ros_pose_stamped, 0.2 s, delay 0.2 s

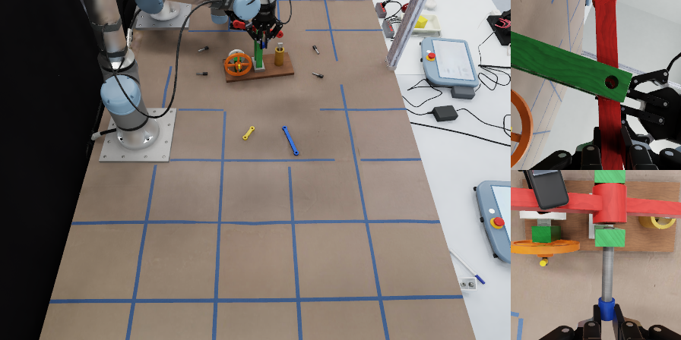R 464 -113 201, 0 -4 -100, 99 16 -1, 15. L 399 -13 209, 43 -90 -2, 32 13 94, 20. Camera 426 -1138 1018, 0 51 -86, 100 -1 0
right_pose: {position: {x: 0.4635, y: -0.1127, z: 0.2005}, orientation: {x: 0.649, y: 0.761, z: -0.017, w: 0.011}}
right_gripper: {position: 0.0154}
left_pose: {position: {x: 0.3993, y: -0.0126, z: 0.2089}, orientation: {x: 0.659, y: 0.278, z: 0.033, w: 0.698}}
left_gripper: {position: 0.0201}

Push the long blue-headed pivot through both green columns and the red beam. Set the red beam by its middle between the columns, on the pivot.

right_pose: {position: {x: 0.4635, y: -0.1080, z: 0.2005}, orientation: {x: 0.649, y: 0.761, z: -0.017, w: 0.011}}
right_gripper: {position: 0.0004}
left_pose: {position: {x: 0.3991, y: -0.0106, z: 0.2068}, orientation: {x: 0.652, y: 0.270, z: 0.025, w: 0.708}}
left_gripper: {position: 0.0000}
